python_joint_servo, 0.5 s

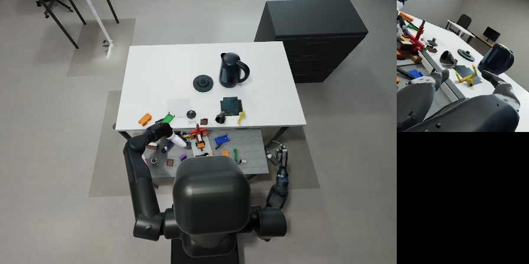R joints 9 -13 -34 -17 8 -9 15, 354 -357 155, 75 66 -3, 58 -64 51, 45, tips -1 95 168, -4 160 182, -10 98 117, -31 99 119, -48 100 120. L joints -77 31 -110 37 137 18 59, 498 113 -21, 64 -61 -46, -65 -13 -75, 30, tips -7 112 158, -6 166 167, 8 110 110, 33 113 109, 41 114 111. Camera 40 24 1092, 40 1 -92, -2 -100 -2
right.servo_j([0.154, -0.219, -0.595, -0.290, 0.143, -0.161, 0.262])
right.gripper.move(0.045)
right.move_thumb(-0.001, 0.095, 0.168)
right.move_index(-0.004, 0.160, 0.182)
right.move_middle(-0.010, 0.098, 0.117)
right.move_ring(-0.031, 0.099, 0.119)
right.move_little(-0.048, 0.100, 0.120)
left.servo_j([-1.345, 0.534, -1.917, 0.646, 2.385, 0.319, 1.032])
left.gripper.move(0.030)
left.move_thumb(-0.007, 0.112, 0.158)
left.move_index(-0.006, 0.166, 0.167)
left.move_middle(0.008, 0.110, 0.110)
left.move_ring(0.033, 0.113, 0.109)
left.move_little(0.041, 0.114, 0.111)

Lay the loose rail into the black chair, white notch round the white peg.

right.gripper.move(0.050)
right.move_index(-0.004, 0.159, 0.182)
left.servo_j([-1.366, 0.586, -1.929, 0.539, 2.397, 0.278, 0.994])
left.gripper.move(0.036)
